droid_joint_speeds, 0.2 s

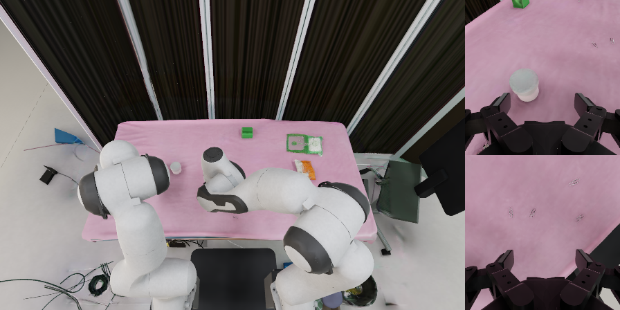R joints 20 0 23 -140 0 140 49, 355 74 158, 0 0 -100, -78 -62 0, 85. L joints -1 22 27 -132 -77 119 109, 504 337 84, 36 -66 -66, -91 -41 -8, 85. Camera -104 24 1199, 54 -2 -84, -1 -100 2

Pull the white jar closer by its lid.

[0.06, 0.25, 0.04, 0.18, -0.13, 0.05, -0.07, 0.00, 0.24, 0.33, -0.08, 0.18, -0.26, -0.35, 0.16, 0.00]
